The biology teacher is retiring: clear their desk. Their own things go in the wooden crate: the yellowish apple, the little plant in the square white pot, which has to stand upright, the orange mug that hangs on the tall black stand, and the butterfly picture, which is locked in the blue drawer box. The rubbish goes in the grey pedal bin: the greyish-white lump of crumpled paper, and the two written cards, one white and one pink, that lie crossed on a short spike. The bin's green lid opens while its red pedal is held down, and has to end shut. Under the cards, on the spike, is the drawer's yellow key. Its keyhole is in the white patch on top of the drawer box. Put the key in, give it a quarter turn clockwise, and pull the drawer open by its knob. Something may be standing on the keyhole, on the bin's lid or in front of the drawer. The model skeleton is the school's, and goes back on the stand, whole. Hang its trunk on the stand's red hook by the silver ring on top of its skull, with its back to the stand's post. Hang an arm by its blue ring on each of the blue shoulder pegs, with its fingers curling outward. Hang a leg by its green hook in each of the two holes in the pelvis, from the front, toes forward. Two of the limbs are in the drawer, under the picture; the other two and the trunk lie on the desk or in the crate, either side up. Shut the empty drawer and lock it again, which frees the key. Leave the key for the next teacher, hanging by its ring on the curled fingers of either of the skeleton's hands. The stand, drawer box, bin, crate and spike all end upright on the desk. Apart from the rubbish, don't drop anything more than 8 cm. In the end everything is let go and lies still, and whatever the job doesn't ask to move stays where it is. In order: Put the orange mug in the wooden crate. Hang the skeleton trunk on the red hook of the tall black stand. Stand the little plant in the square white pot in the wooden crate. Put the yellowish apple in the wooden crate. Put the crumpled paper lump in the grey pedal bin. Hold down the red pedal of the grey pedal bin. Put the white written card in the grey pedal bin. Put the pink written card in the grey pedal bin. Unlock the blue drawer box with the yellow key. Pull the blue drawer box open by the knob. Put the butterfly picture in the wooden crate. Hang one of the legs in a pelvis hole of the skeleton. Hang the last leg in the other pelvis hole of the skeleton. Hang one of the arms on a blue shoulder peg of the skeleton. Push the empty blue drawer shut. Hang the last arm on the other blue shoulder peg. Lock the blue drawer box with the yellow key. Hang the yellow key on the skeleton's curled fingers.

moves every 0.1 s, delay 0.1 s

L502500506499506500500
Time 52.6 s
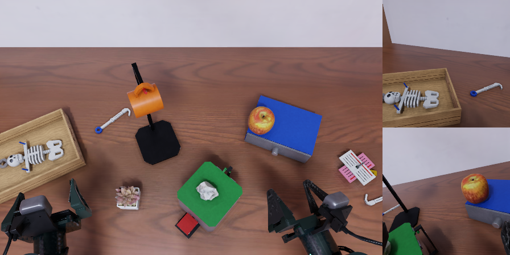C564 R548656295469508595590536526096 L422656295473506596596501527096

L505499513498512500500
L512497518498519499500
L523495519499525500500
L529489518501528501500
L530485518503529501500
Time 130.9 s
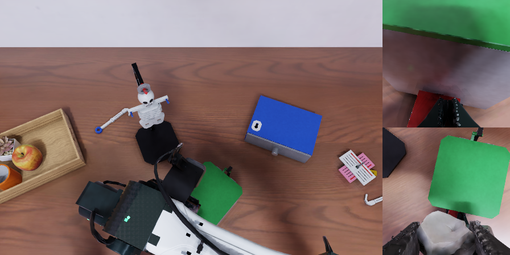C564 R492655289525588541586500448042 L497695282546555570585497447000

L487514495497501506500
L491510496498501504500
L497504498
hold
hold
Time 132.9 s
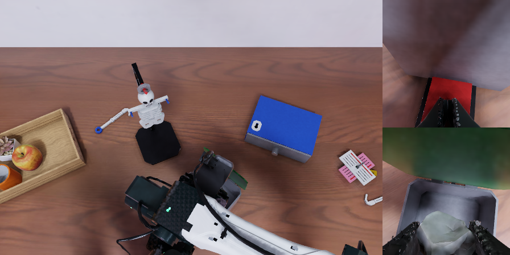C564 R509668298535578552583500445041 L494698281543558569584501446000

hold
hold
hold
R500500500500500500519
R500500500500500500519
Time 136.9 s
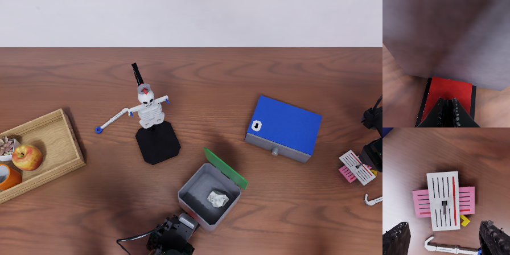C564 R608678320493598519589497546059 L494698281543558569584501446000

R488516520503495505500
R486514516502496506500
R487511511501497506500
R487509508500497506500
R487509508500497506500
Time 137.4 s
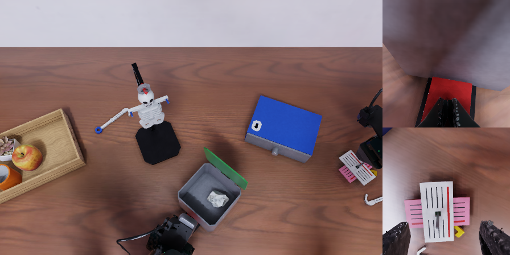C564 R608680323494598521587495548059 L494698281543558569584501446000

R487509508500497506500
R487509508500497506500
R490507507501498505500
R494502505501499504500
R497499504
R499499503
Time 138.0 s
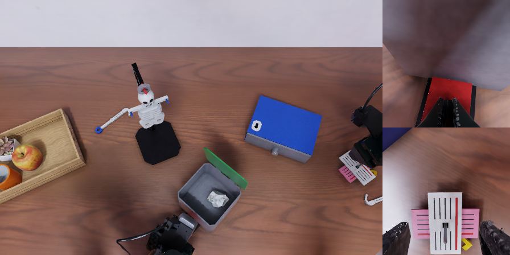C564 R605683324488597520587500550059 L494698281543558569584501446000

R501498502
R502497502
R502497501
hold
hold
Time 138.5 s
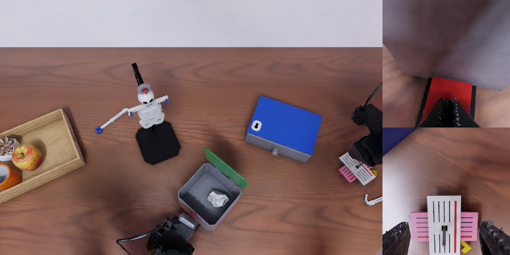C564 R605682325488597521587499550059 L494698281543558569584501446000

hold
R499508499
R497516497498500501500
R495525496497500501500
R493534494496500502500
R493536494496500502500
R494534494496501501500
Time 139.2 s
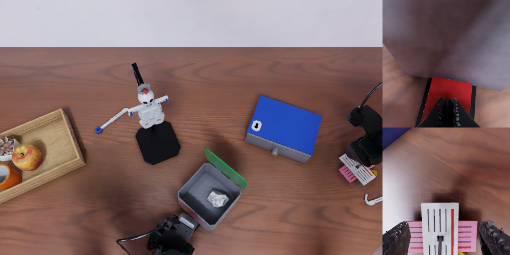C564 R605690327489597522586499551059 L494698281543558569584501446000

R495528495497501501500
R495525495
R496520494
R495517494497501501500
R495513493
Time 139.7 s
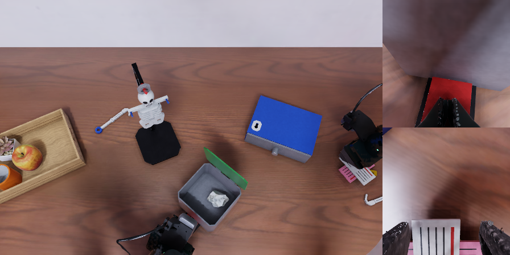C564 R605695328489597522586498551059 L494698281543558569584501446000

R495511492
R496510491497502501500
R496510492497502501500
R496510492497502501500
R496509492497502501500
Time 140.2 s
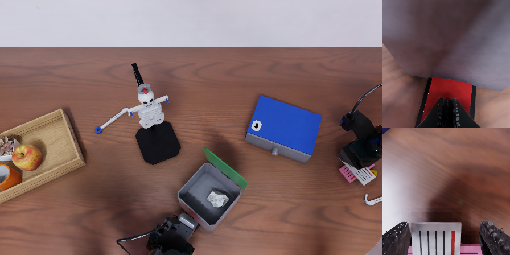C564 R605696328488597522586499551059 L494698281543558569584501446000

R497507493
R499504496
R500502498
hold
hold
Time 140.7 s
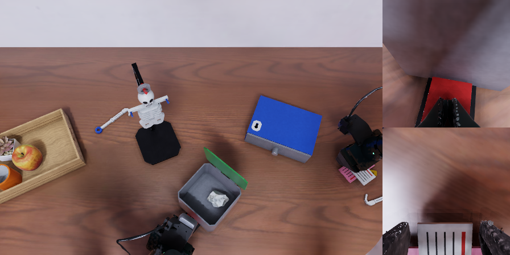C564 R604698326488597520587501550059 L494698281543558569584501446000

hold
hold
R500500500501499500474
R500500500501499500474
R500499500500499500487
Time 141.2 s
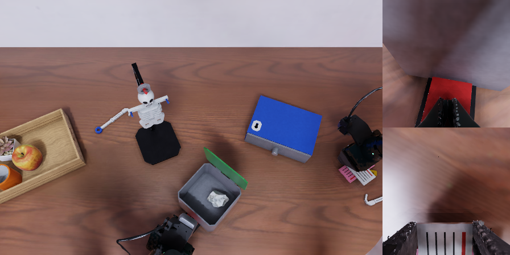C564 R604698326488597520587500550043 L494698281543558569584501446000

R500499500500499500491
R500499500500499500491
R500499500500500500491
R503486505502500499490
R505474509504500497490
R506469511505500497490
R507465513506500496490
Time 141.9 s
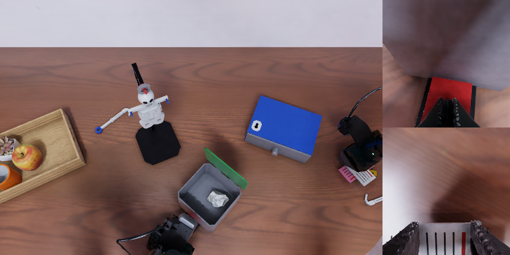C564 R604697326487597519587502550043 L494698281543558569584501446000

R507463512507500496490
R506461511507500496490
R506458511507500496490
R506457512507500496490
R506457511507500496490
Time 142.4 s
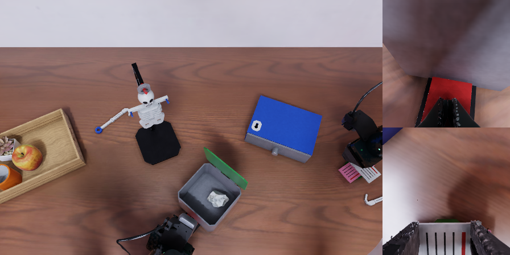C564 R604690326487597518587502550043 L494698281543558569584501446000

R505458509507500496490
R502468505504500497490
R500477501502500499490
R501482502
R503482505504500498490
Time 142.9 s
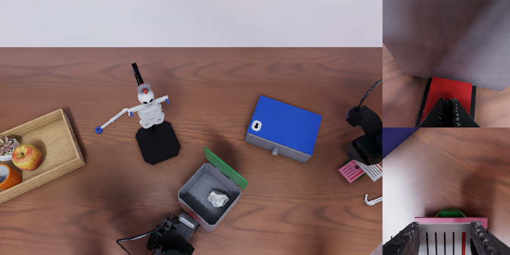C564 R603686325486598516587504550043 L494698281543558569584501446000

R504482507505500497490
R504482508505500497490
R504482507505500497490
R504482507505500497490
R504484506504500497490
R503487505503500498490
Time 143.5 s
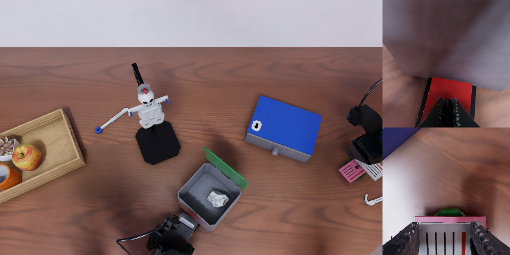C564 R604682326488597519587501550043 L494698281543558569584501446000

R501493503
hold
hold
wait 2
R486497489502504500490
R471494479505507499490
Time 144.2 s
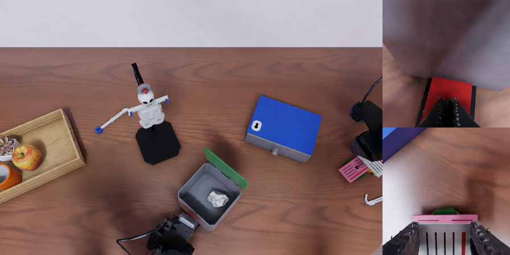C564 R602680325490597522587498549043 L494698281543558569584501446000

R454493462507513500490
R446496454508519501490
R443500446508525503490
R443503442507529504490
R446501443508532505490
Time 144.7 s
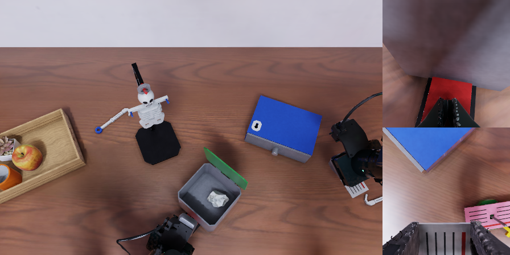C564 R581674309497592539593488534043 L494698281543558569584501446000

R449498447510534505490
R460499460508532505490
R471503471505530505490
R479509478501529503490
R480511479499527502490
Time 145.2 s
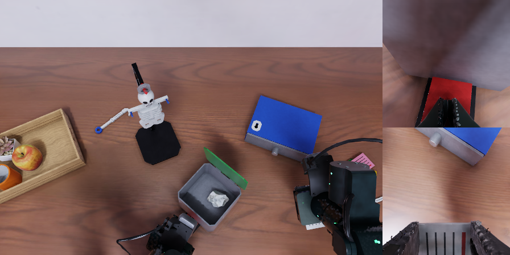C564 R557668293505585553599490507043 L494698281543558569584501446000

R480507482501527500490
R480503486503527499490
R479496491507528499490
R477489496510528499490
R476486500513528500490
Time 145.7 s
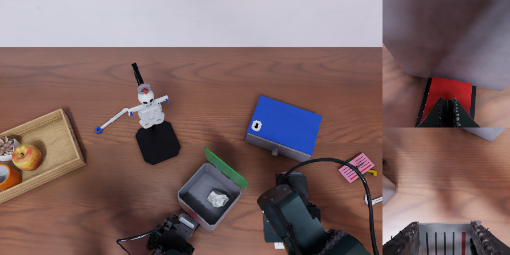C564 R542667285516584551599488490043 L494698281543558569584501446000

R475487503514528501490
R475489505515528501490
R473488506515527502490
R464489518518530502490
R455489530520534502490
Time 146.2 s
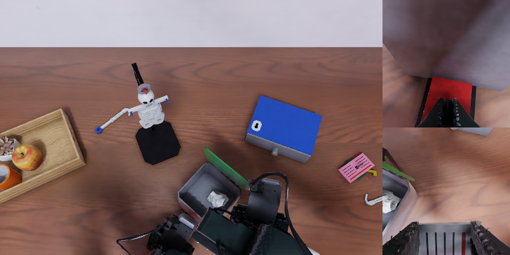C564 R530663284530579553593487466043 L494698281543558569584501446000

R455497542520533501490
R458503548521531502490
R474511541518524500490
R487517533515519499490
R499518522510512498490
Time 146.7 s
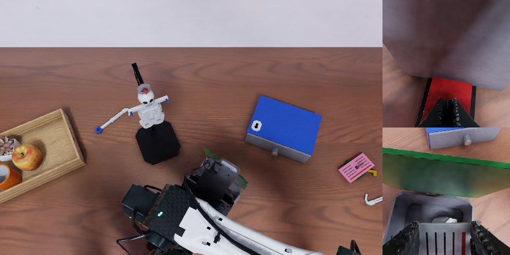C564 R512665298548570553576497435043 L494698281543558569584501446000

R501517516508507499490
R502512512506504498490
R506511509503503496490
R507511507502503495490
R507510506502503495490
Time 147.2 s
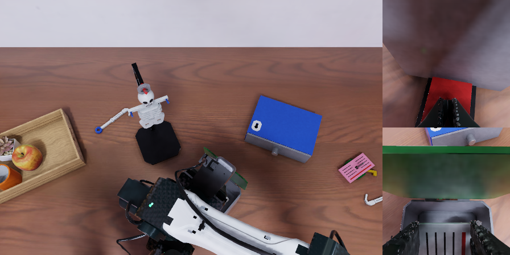C564 R511666300548569554574502432043 L494698281543558569584501446000

R507510506502502495490
R506510506501502495490
R506509505501501495490
R505506502500501496490
R504503500
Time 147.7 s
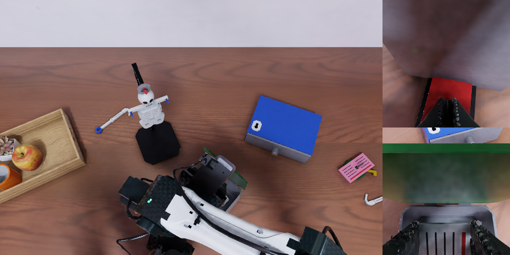C564 R512668302551566555573500431043 L494698281543558569584501446000

R503502500
R502502499
R501502499
hold
hold
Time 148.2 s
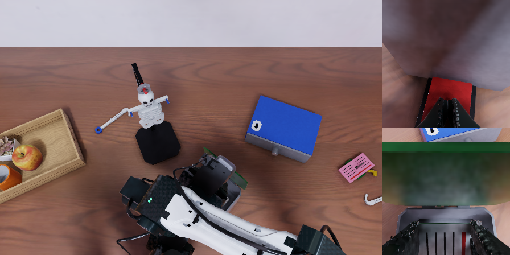C564 R513669302552566555572500431043 L494698281543558569584501446000

hold
hold
R500500500500500500519
R500500500500500500519
R500500500500500500512
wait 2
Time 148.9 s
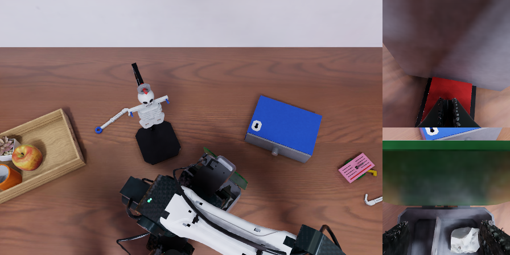C564 R513669302552566555572500431060 L494698281543558569584501446000

hold
R501491495500500501500
R501481490500500502500
R510477479498501503500
R514474471497502506500
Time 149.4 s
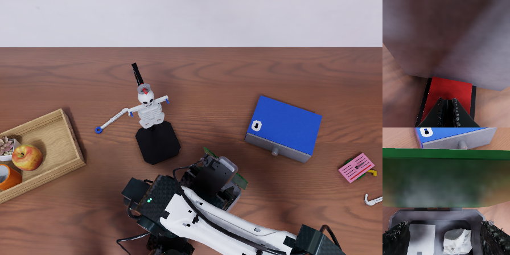C564 R515667300556565552572494430060 L494698281543558569584501446000

R526478457496505509500
R535486446494507509500
R545495441492510510500
R548500441491512512500
R555505448492513512500
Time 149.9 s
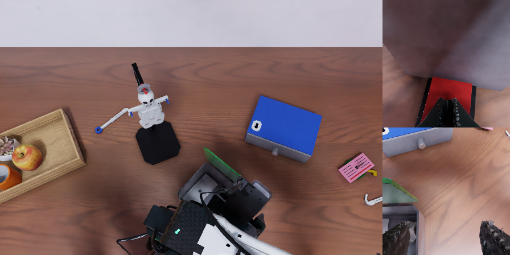C564 R532662281556571542566492425060 L494698281543558569584501446000

R558508455492513512500
R560511471493511512500
R562512485494509511500
R549510499495503508500
R537507507494497504500
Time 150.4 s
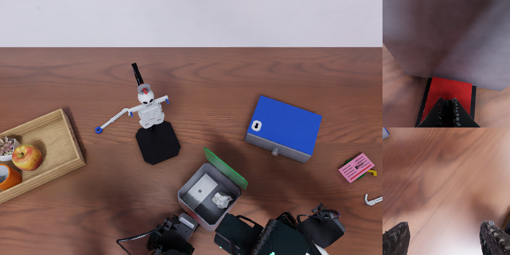C564 R558666271551581528550499413060 L494698281543558569584501446000

R528506513492494501500
R528506514491492499500
R535505530492492501500
R542504544494492503500
R547503552494490502500
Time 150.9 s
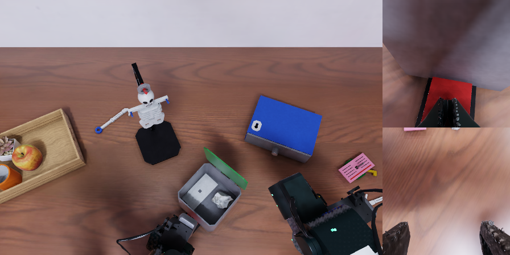C564 R574669283549584525542503409060 L494698281543558569584501446000

R544503556493487502500
R540502559495486502500
R537502561498487503500
R530508550498488503500
R525512542499490504500
